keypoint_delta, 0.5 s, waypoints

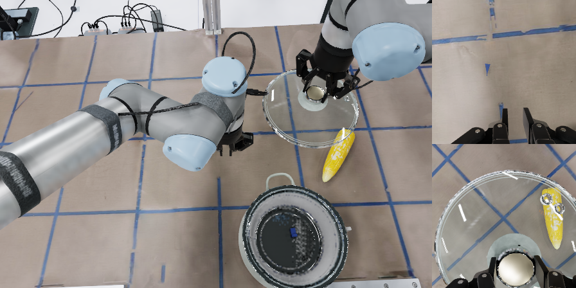R 214 562 400, 0 100 0, 76 0 -65, 47. L -4 682 305, 0 100 1, 100 0 -6, 22. Camera 808, -4 90 43, 100 5 0

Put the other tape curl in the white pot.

R500500500531500474470500525 L453544552496500498505500501
